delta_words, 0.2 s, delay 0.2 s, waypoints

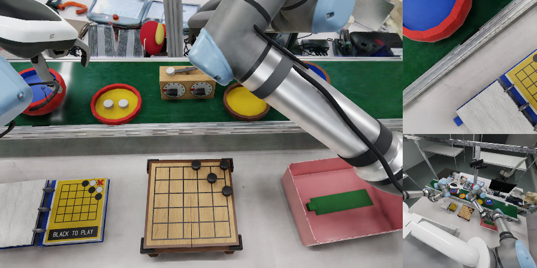R 31 488 546, -28 94 -18, -54 0 84, 0, tips -37 124 189, -34 138 194, -24 122 123, -45 121 109, -64 116 91. L -277 433 419, 25 96 -10, 37 0 93, 76, tips 37 86 203, 32 175 204, 26 121 120, 47 120 105, 66 113 87. Camera 623, 4 85 53, 100 -5 0

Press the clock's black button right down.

R down 3 near 1 tipaway 0 open 1t500499501i500499499m500500500 L left 1 away 1 tipaway 0 open 8t500501500i500499500r500500500l500500500
